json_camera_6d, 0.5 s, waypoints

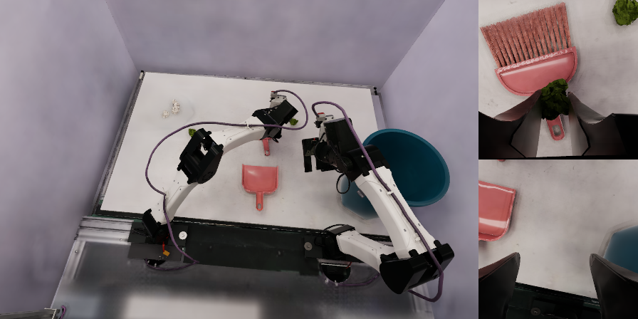R 256 8 840, -8 -12 99, 99 -14 7, 76. L 128 -117 1054, 12 -25 96, 98 15 -8, 25. Camera 947, 1 -46 -89
{"right": {"position": [0.256, 0.008, 0.840], "rotation": [-0.131, -0.982, -0.135, 0.988, -0.141, 0.066], "gripper": 0.076}, "left": {"position": [0.128, -0.117, 1.054], "rotation": [0.125, -0.957, -0.263, 0.985, 0.152, -0.084], "gripper": 0.025}}

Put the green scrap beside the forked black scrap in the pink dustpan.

{"right": {"position": [0.245, -0.045, 0.904], "rotation": [0.366, -0.904, -0.222, 0.881, 0.413, -0.231], "gripper": 0.077}, "left": {"position": [0.063, 0.028, 0.971], "rotation": [-0.061, -0.969, 0.238, 0.998, -0.054, 0.037], "gripper": 0.023}}
